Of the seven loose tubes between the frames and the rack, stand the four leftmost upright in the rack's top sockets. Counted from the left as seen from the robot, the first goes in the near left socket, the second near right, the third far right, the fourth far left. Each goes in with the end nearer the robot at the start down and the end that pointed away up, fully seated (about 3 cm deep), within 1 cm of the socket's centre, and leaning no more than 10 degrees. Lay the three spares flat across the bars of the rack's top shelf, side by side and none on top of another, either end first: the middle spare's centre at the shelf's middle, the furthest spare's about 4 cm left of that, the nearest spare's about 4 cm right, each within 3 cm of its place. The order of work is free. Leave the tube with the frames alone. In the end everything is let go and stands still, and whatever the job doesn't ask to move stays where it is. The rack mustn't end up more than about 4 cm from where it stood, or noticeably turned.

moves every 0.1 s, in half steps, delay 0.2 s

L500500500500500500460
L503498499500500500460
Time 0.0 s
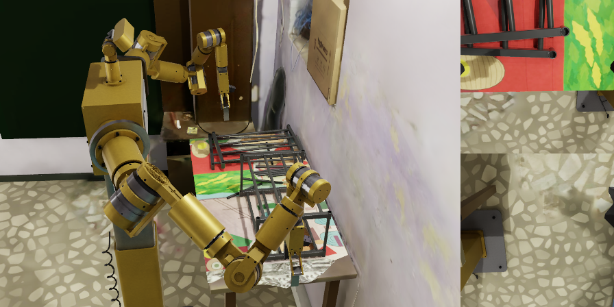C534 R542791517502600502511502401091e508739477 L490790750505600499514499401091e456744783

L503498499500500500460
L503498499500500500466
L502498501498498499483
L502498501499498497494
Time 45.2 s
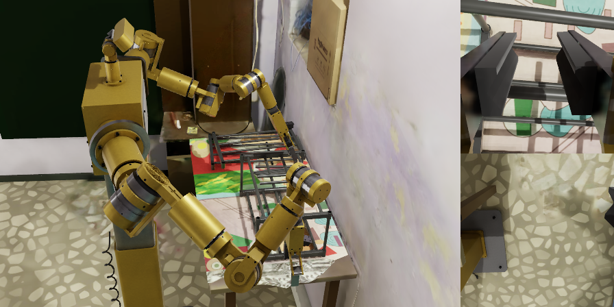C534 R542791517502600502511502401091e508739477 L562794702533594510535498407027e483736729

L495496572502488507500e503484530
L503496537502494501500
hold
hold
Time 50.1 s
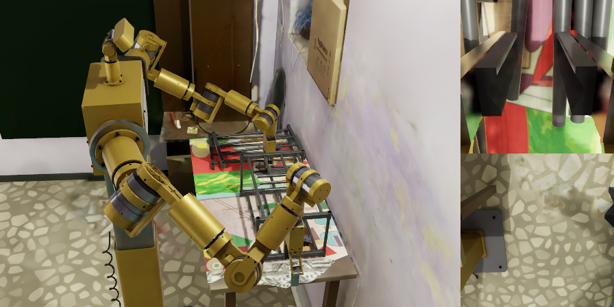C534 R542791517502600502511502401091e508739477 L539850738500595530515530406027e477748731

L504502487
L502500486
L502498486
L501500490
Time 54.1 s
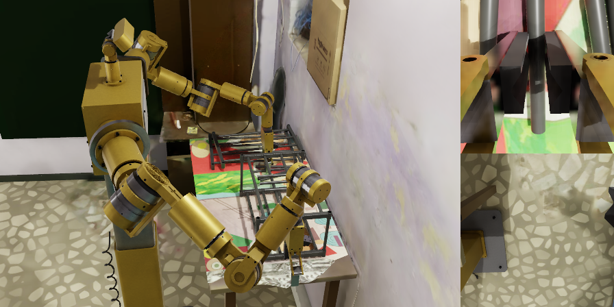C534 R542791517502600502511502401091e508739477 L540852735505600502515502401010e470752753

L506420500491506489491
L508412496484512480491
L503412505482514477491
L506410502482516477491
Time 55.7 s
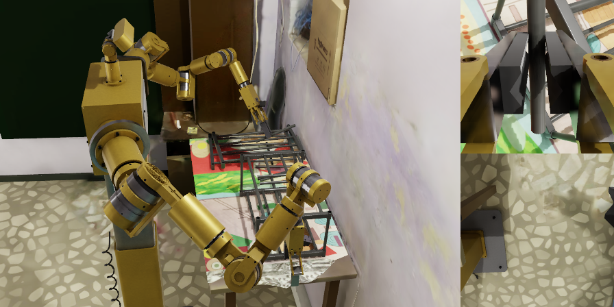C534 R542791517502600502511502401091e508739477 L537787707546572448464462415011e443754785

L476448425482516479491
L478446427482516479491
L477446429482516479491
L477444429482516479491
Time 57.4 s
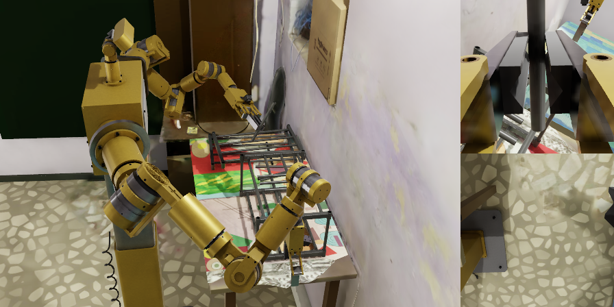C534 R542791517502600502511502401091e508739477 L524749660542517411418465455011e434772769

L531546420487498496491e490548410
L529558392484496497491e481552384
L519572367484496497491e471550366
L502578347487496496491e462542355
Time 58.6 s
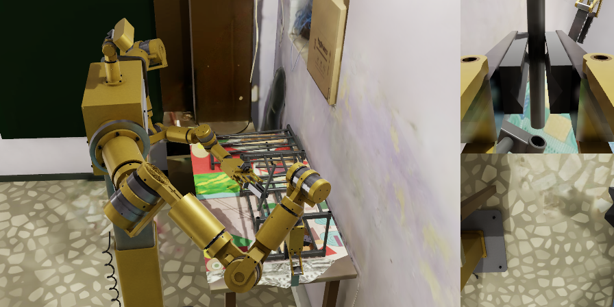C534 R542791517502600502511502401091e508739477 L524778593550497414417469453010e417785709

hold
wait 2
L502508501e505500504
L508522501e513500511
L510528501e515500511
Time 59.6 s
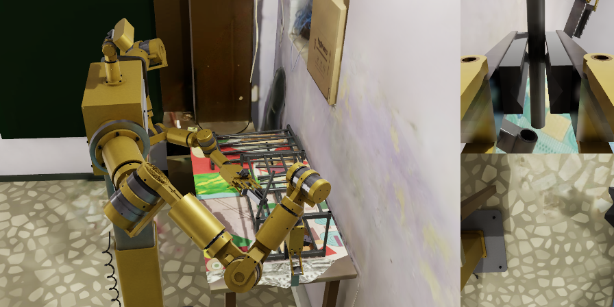C534 R542791517502600502511502401091e508739477 L524782592550497413417469453011e418785709

hold
L499508504
L498514506
L498514506
L501506503e522502537
L504504501e529502541
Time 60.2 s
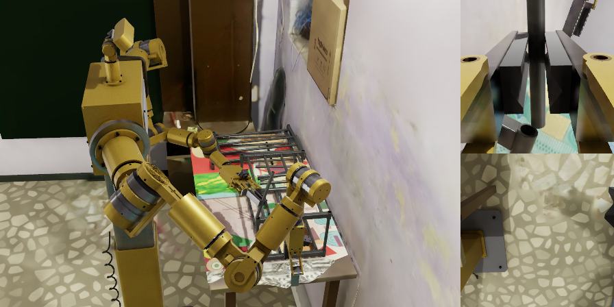C534 R542791517502600502511502401091e508739477 L524783592550496413417469454010e419785710

L501510503
L503506503
L502504501
L502504501e521498526
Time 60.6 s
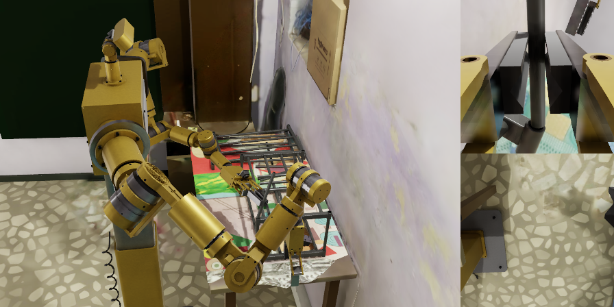C534 R542791517502600502511502401091e508739477 L525784593550497414417468453010e422785715

L503504503e525498532
L501508504
L498504499508500490491
L491502495513500481491
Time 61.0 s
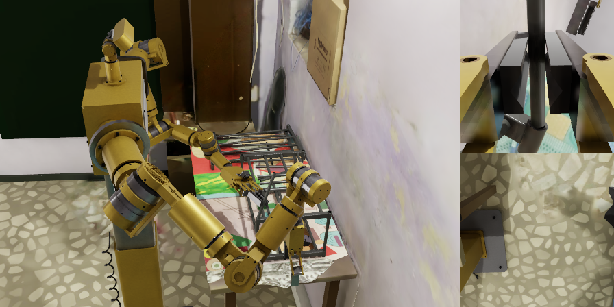C534 R542791517502600502511502401091e508739477 L525785593550497413417470453010e425785719

L487500494513500479491e509500518
L487500494511500480490e510498520
L487506496511502480490
L489508494509500484490
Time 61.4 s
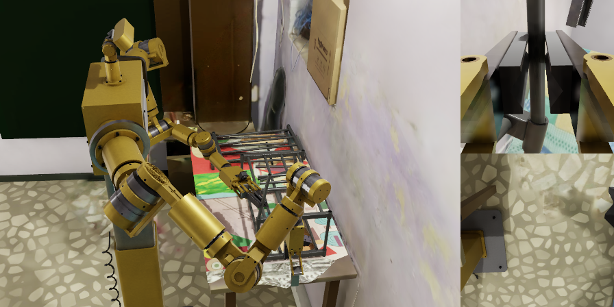C534 R542791517502600502511502401091e508739477 L523786592550497413414485451011e425785720

L495506496504500493491
L494508498504500495491e509498511
L496510499504500493491
L494512498504500493491
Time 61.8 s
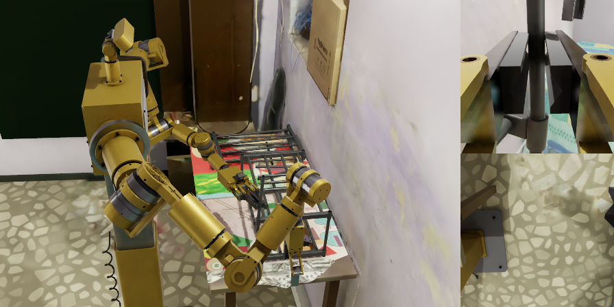C534 R542791517502600502511502401091e508739477 L522786591550497413413494451011e426785722

L498508499
L499508497501500498491
L499508497
L501506498e502500501
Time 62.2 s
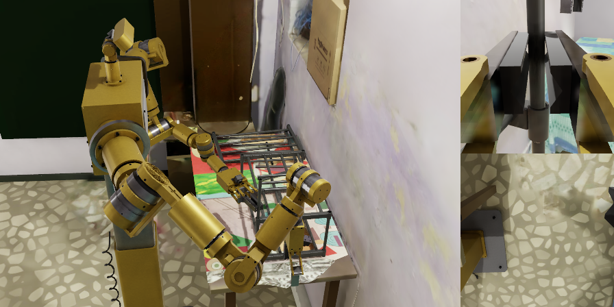C534 R542791517502600502511502401091e508739477 L521789591549497413413500451010e426785722

L500506500e504500501
L500508500
L500506500
L500504500
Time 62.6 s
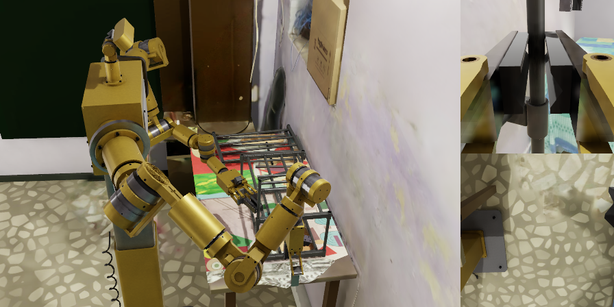C534 R542791517502600502511502401091e508739477 L521790591549497413413500451011e426785721

L500506500
L499506497
L499504497
L498504499e505498504
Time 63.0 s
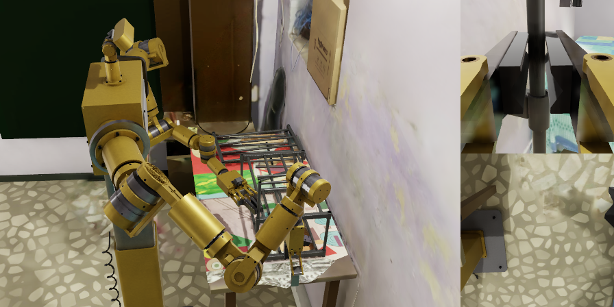C534 R542791517502600502511502401091e508739477 L521791591549497413413500451011e425785720

L498506499e507498504
L500506500
L500506500
L501506498
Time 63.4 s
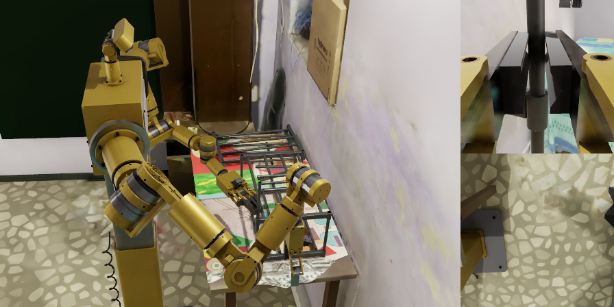C534 R542791517502600502511502401091e508739477 L521791590549497413413499451011e425785720

L501508498
L500504500
L499504502
L499504502
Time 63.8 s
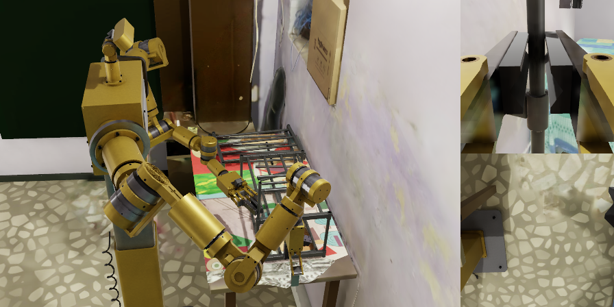C534 R542791517502600502511502401091e508739477 L521791590549496413413499451011e425785719

L500504500
L498504499
L498504499
L499504502
L499504502
L500504500500500500519
L500504500500500500519
L500506500500500500516
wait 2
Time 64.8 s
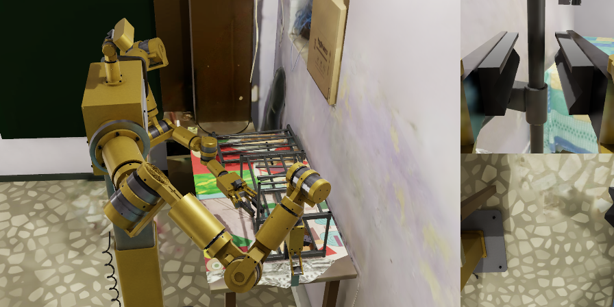C534 R542791517502600502511502401091e508739477 L521793590549497413413501451027e425785718

hold
hold
L491484514
L484466529
L475454544
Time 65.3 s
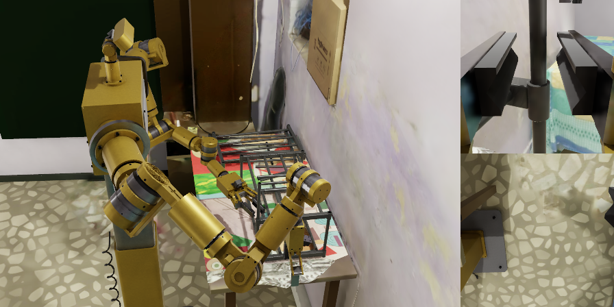C534 R542791517502600502511502401091e508739477 L520791591550496413413498450027e428784724

L469442551
L477472539508502494500e613436609
L504504527508500496500e546468545
L505506510
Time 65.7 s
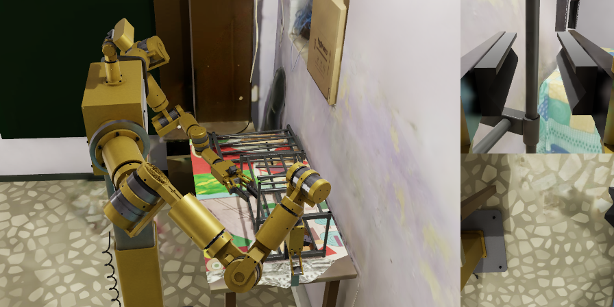C534 R542791517502600502511502401091e508739477 L515782599550497413413499450027e440779741

hold
hold
hold
hold
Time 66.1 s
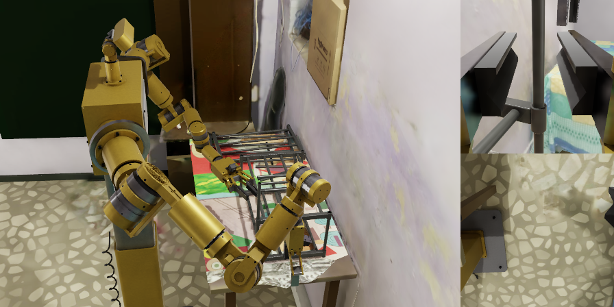C534 R542791517502600502511502401091e508739477 L515782600549497413413500451027e445775745

L502498501e509494503
L507496504499502502500e510492508
L511492510499504502500e508492513
L521488520499504502500e509490518
L527488526499506502500e511486523
L533490534501508503500e514484528
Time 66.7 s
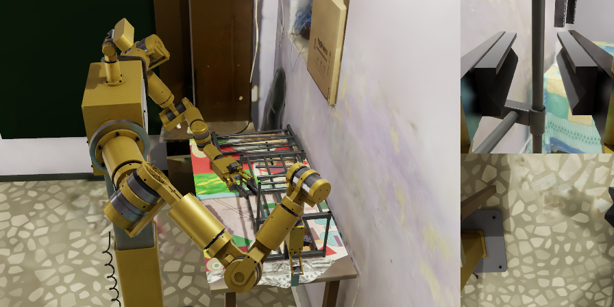C534 R542791517502600502511502401091e508739477 L517780601546497411411497454027e447774748

L537494542505508504500e515480530
L544498550508506507500e518478533
L552504559510504508500e520474536
L560510568514502509500e510480533
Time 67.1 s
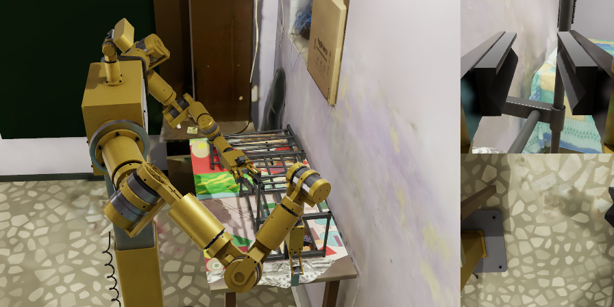C534 R542791517502600502511502401091e508739477 L523779608541501409409495459027e449771753

L566518581515498511500e511476535
L574520594518494514500e514470540
L580524609521490520500e514468540
L586524621522486518500e512468540
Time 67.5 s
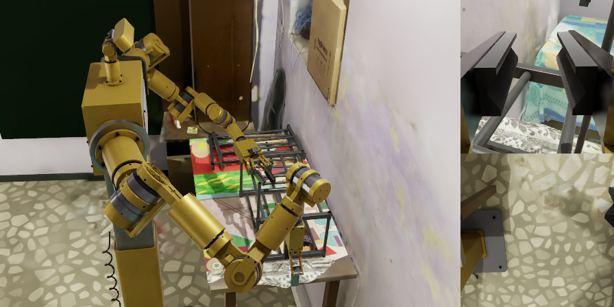C534 R542791517502600502511502401091e508739477 L535783624539516409410489459027e452765761

L590520631520480517500e508468539
L591518644521474520500e506468538
L589516652521470520500e505470535
L585506657518468516500e504470533
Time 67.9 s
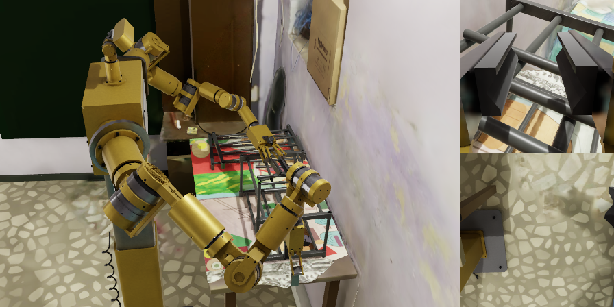C534 R542791517502600502511502401091e508739477 L552790651546536419418483445027e454759769

L577500656516466516500e502472532
L570494652512466515500e501474528
L557488635509468511500e499478523
L548488623508470509500e498482520
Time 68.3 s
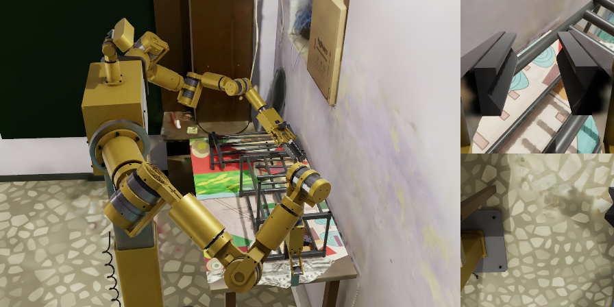C534 R542791517502600502511502401091e508739477 L568792682558552437436481425027e454754775

L536486600506476506500e499484516
L526488574503482503500e500488513
L516490541502490501500e499494508
L507496517e501496503
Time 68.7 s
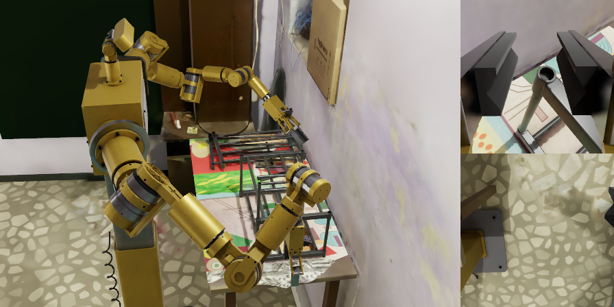C534 R542791517502600502511502401091e508739477 L576790704565558451452481414027e454751778

L503496503
hold
hold
hold
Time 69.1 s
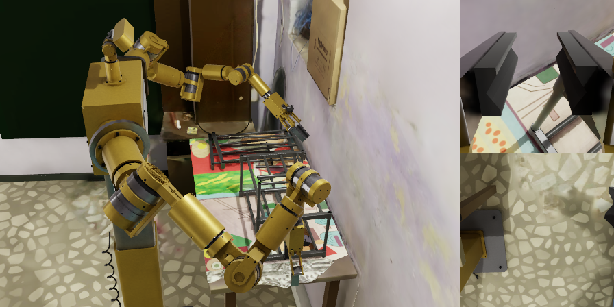C534 R542791517502600502511502401091e508739477 L576790706565559452453481414027e454751778

L498518506497494508500e503502497
L491568522496484526500e509506484
L472626539493470548500e520510471
L448662548489458564500e526512460
L419676549491454573500e528514452
L398664542495452574500e530512449
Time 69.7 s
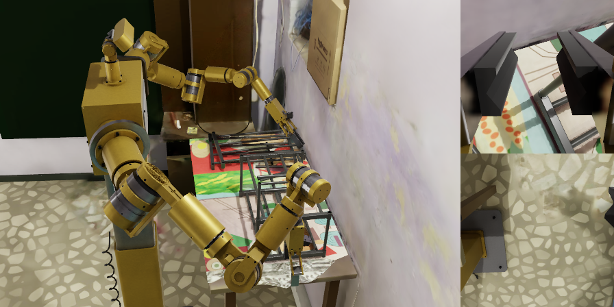C534 R542791517502600502511502401091e508739477 L570813716553576462483466408027e457752774

L389634529497454566500e526510452
L401596518500464552500e519508462
L436554508500478532500e513504475
L477518499500492513500e506500489
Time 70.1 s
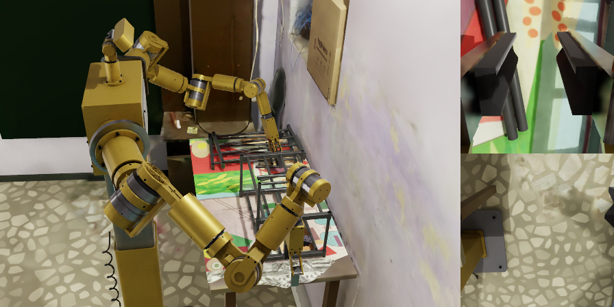C534 R542791517502600502511502401091e508739477 L548843724521594472531467411027e461754766

hold
hold
hold
hold
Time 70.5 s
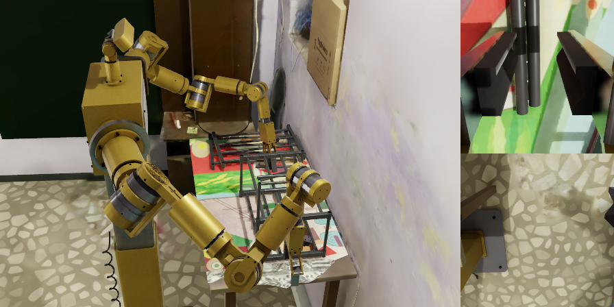C534 R542791517502600502511502401091e508739477 L545845724517595473536468412027e463754763

L509506486e506502489
L521518461501498498500e518502464
L524520453e520502458
L510510470e513500475
L503500491
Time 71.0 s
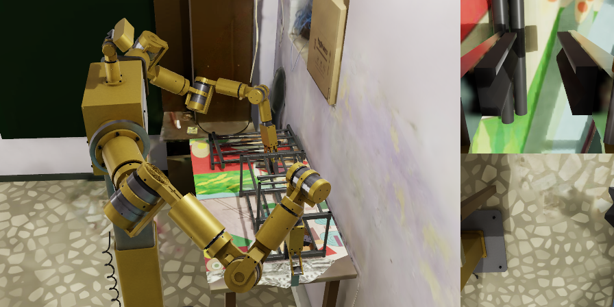C534 R542791517502600502511502401091e508739477 L548848718517595473537468413027e465755760

hold
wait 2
L501502503
L501502504
L499502504
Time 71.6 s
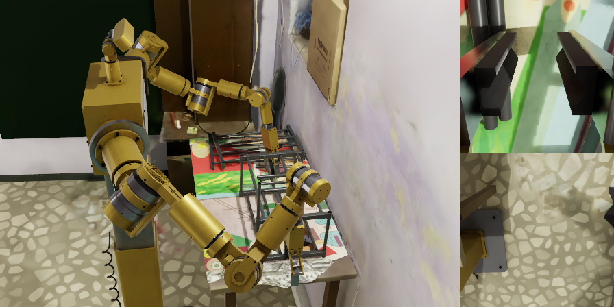C534 R542791517502600502511502401091e508739477 L548848717517595473537468413027e466755758

L499502504
L499502504
L498502506
L498504506
L499504504
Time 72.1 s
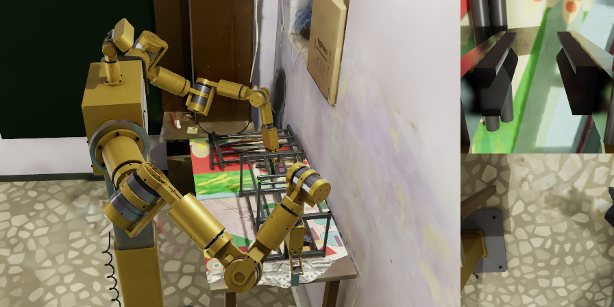C534 R542791517502600502511502401091e508739477 L548849718517595473537469412027e466755758

L500502500
L499502497
L499502496
L497502495
L497502495
L499502496
